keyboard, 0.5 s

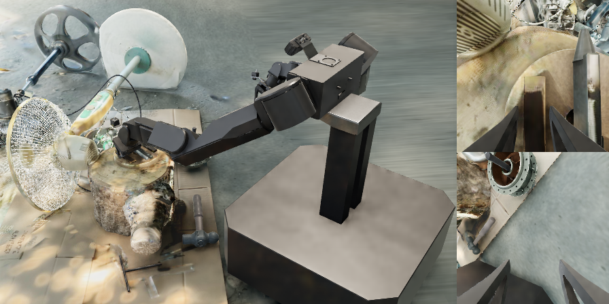R 132 1082 1944, -50 84 -22, 52 49 69, 55. L -394 1113 1615, -35 88 32, 70 3 71, 35. Base. Camera 1386, 0 56 83, 100 0 0

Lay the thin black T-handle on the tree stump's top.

L> d12 r39 s31 k2 x10 B 0 0 -0.1
